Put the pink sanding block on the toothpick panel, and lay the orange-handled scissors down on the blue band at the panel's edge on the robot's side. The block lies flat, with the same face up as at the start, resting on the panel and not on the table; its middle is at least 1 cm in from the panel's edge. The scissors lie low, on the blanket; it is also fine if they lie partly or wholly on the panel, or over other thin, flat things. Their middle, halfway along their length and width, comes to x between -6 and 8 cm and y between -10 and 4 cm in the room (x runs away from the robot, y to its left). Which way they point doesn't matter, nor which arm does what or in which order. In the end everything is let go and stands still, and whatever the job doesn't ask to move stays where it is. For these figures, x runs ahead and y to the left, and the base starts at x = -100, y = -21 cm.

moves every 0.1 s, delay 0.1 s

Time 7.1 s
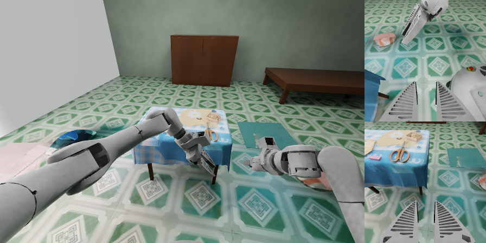C533 R587645377502577564600500497041e592606255 L541648367562577486478500402046e436563313 E500533

B522510500
B519508500
B519508500
B519508500
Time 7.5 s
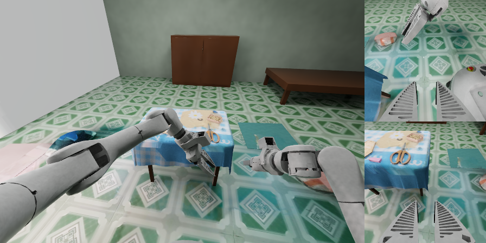C533 R587645377502577564600500497041e592606255 L541648367562577486478500402046e436563313 E500533

B520509500
B522510500
B518508500
B519508500
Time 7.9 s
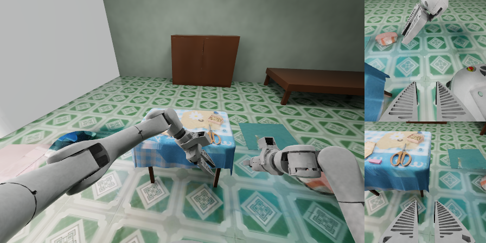C533 R587645377502577564600500497041e592606255 L541648367562577486478500402046e436563313 E500533

B519508500
B521509500
B523510500
B519508500
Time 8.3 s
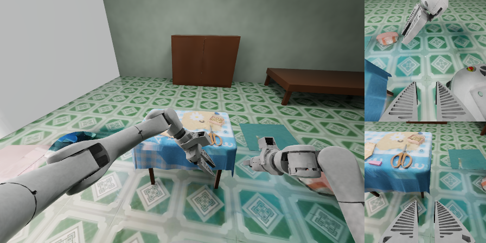C533 R587645377502577564600500497041e592606255 L541648367562577486478500402046e436563313 E500533

B519508500
B519508500
B521509500
B518508500
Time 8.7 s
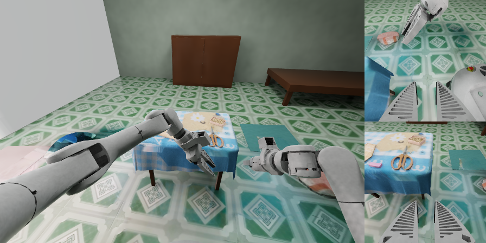C533 R587645377502577564600500497041e592606255 L541648367562577486478500402046e436563313 E500533

B519509500
B520509500
B521509500
B523510500
